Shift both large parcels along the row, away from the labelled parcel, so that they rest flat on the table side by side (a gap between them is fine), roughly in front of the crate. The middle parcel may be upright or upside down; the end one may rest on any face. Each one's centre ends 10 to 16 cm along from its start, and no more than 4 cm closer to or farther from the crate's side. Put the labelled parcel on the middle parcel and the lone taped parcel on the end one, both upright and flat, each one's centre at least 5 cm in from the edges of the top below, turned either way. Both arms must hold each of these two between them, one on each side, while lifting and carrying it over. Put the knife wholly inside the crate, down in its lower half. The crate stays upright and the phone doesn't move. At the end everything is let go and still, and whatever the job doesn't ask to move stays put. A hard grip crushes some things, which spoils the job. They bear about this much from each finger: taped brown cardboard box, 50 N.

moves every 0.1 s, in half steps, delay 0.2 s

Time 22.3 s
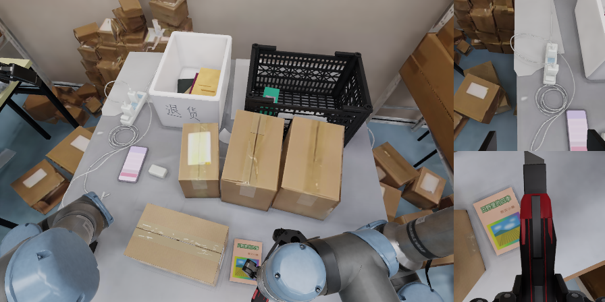C560 R529676254501600500585500448036 L371623372507588547599500485088

R508472511
R503484506
R502492502
R500494500
hold
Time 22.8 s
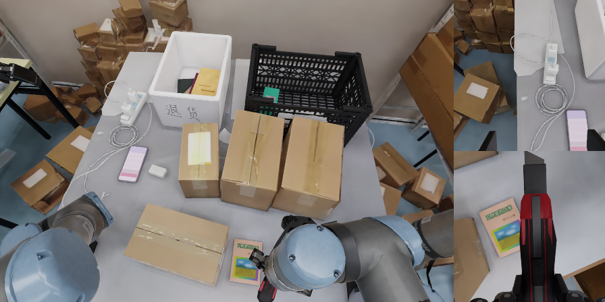C560 R531668257501600500585500448036 L371623372507588547599500485088

hold
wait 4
R500500508500502500490
R497494529500510500490
R496484564500520498490
R497474604499534496490
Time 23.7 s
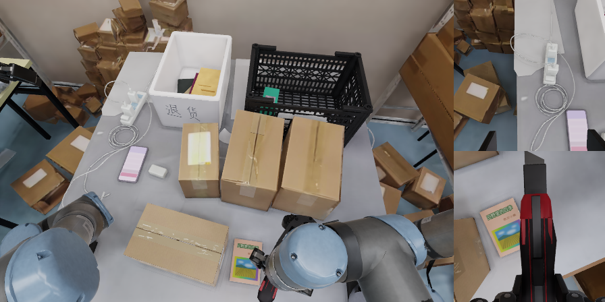C560 R531667258500600500585500447036 L371623372507588547599500485088

R503466648499546494490
R514460687497558494490
R533456722497568493490
R556454746497574493490
R553464696497558494490
